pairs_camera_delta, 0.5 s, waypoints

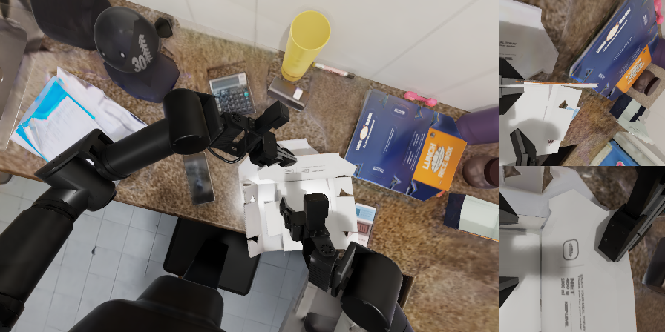R 132 101 627, -9 -49 87, 99 -11 4, 56. L 113 -16 602, 81 31 50, 2 84 -54, 2. Camera 724, 0 -1 -100

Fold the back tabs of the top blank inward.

R: position x=+72 y=-14 z=-6 rotation rx=-1.0 ry=-5.6 rz=+0.9 grip=-1 | L: position x=+0 y=+0 z=+0 rotation rx=+0.1 ry=+0.0 rz=+0.0 grip=-2
